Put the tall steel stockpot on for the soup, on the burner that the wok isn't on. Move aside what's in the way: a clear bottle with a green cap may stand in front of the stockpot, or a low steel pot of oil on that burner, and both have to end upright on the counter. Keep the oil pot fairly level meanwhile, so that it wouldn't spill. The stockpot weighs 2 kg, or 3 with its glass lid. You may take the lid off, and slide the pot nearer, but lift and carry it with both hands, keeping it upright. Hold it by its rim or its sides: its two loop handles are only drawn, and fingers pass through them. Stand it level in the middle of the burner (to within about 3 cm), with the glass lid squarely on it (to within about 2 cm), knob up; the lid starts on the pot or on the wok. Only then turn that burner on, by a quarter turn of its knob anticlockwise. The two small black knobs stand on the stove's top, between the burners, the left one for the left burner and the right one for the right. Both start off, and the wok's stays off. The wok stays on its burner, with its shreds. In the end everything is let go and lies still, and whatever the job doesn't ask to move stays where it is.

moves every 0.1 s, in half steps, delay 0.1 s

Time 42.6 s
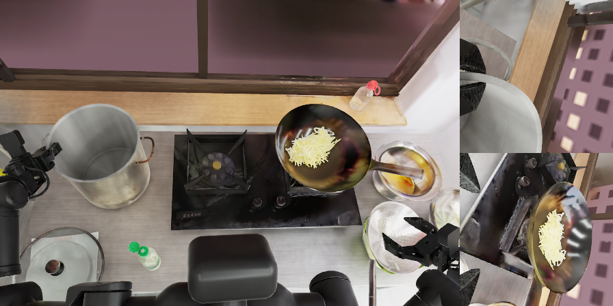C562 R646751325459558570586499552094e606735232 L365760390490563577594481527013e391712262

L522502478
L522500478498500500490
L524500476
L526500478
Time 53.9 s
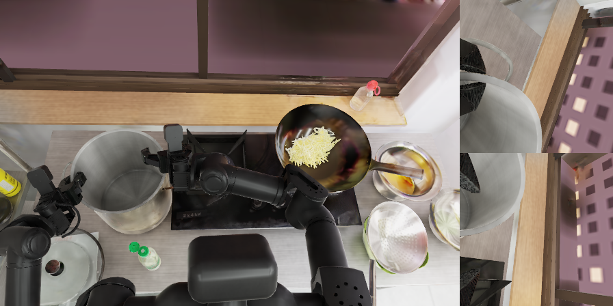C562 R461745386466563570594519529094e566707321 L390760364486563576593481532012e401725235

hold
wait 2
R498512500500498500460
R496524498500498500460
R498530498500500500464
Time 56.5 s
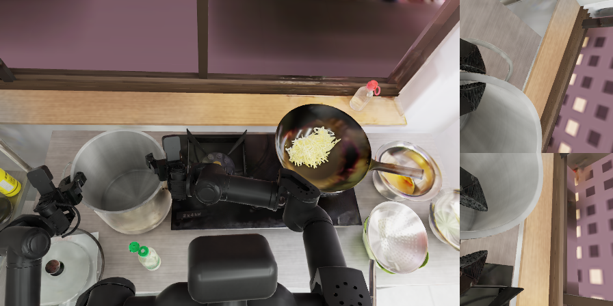C562 R458759386465563570594519530055e564709320 L390760364486563576593481532012e401725235

R500504498
hold
hold
hold
R500502500500500500460
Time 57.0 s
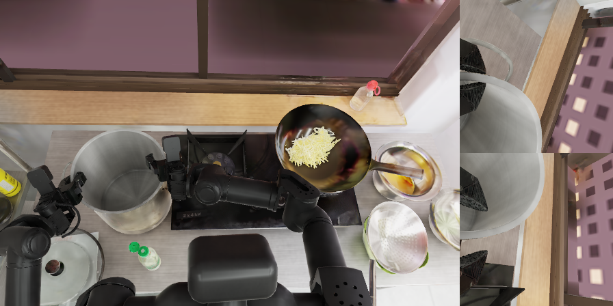C562 R458760386465563569594519530055e564709320 L390760364486563576593481532012e401725235

R500502500500500500460
R500500500500500500460
R500500498500500500471
R498500498500500500483
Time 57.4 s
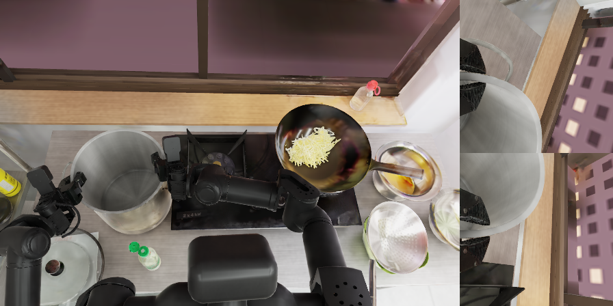C562 R458760386466563570594519529012e564709320 L389760364486563576593481533012e401725235

R496500496498498500488
R496500496498498500488
R498498498500498500488
hold
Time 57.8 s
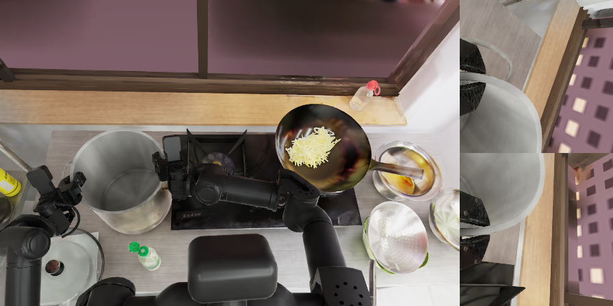C562 R458760386465563569594519529012e564709320 L389760364486563576593481533012e401725235

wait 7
R496490498 L500490502
R496482498 L500482502
R496466500 L500468506
R494450506 L499452510
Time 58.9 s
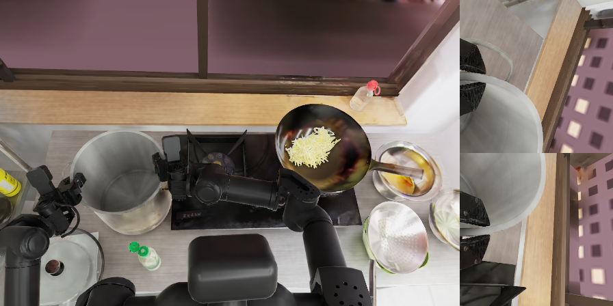C562 R459760385466564568594518530012e564708320 L390760363486565575593481533012e401725236

R491428513 L495428516
R487412515504502506490 L493414521506500502490
R487398517504502506490 L492402523506500502490
R487392517504502504490 L491398521506500502490
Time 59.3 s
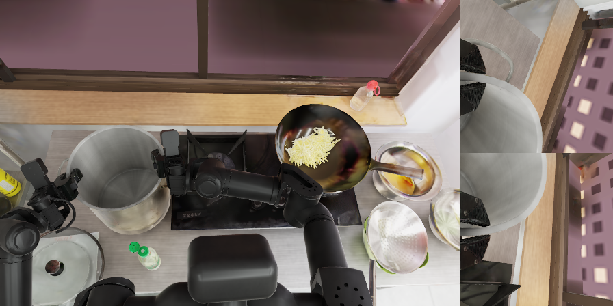C562 R459750386467566568594518529012e564703323 L389749364487566574593482533012e397721240

R487386517506502504490e494440523 L492392523508500501490
R487384517506500506490e496436522 L492392523508502501490
R493386521506500506490 L498396524506502500490
R500388522506502504490 L506398526
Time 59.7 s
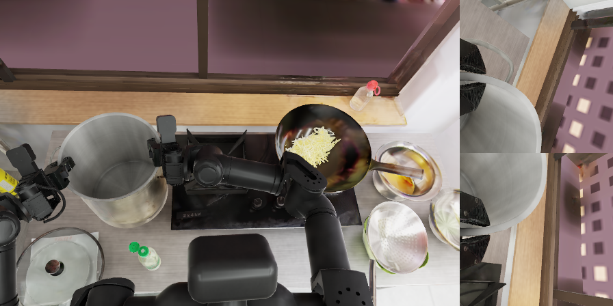C562 R458735387467566568594518528012e563695326 L388734366487565575593482532012e392715245

R510392527504502504490 L514400531506502502490
R516394529504502504490e515432515 L521402535506502502490
R520396533504502504490e519428513 L527406536
R523396534508502503490 L529408536506502500490
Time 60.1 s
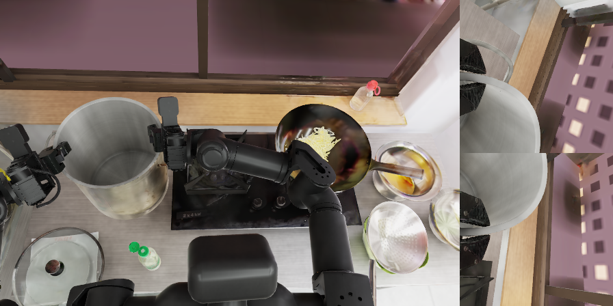C562 R462718392468566568595518527012e565684328 L392716372487565575593482532012e385700252

R528400532506502504490 L535412536504504500490
R536404529504504504490 L541414535504506500490
R532426522504504504490e528450502 L536436527506504500490
R525448514504502506490e528458500 L529458518506504500490
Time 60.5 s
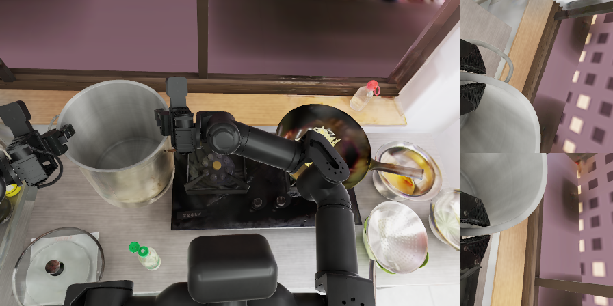C562 R468706396469565569595518525012e569676329 L397705378489565575594482530012e381686256

R525462512506502502490 L529470514
R525464512504504502490 L529468516
R525462512504504504490 L529466516
R521464511 L525468512504504502490
